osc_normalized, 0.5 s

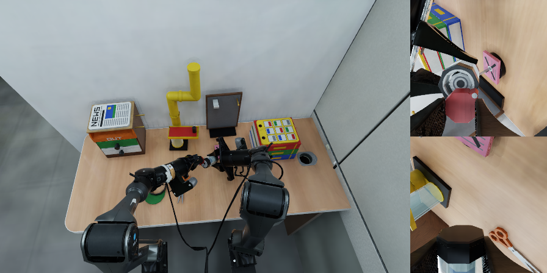R 311 -77 105, 37 64 -67, -76 -21 -62, 36. L 287 -18 141, 50 -70 -51, 2 60 -80, 28. Camera -118 -34 916, 55 -2 -83, -7 -100 -2

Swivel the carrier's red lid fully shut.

[0.000, 0.000, 0.002, -0.065, 0.075, 0.049, 1.00, -0.026, -0.025, -0.003, 0.297, -0.320, -0.242, 1.00]
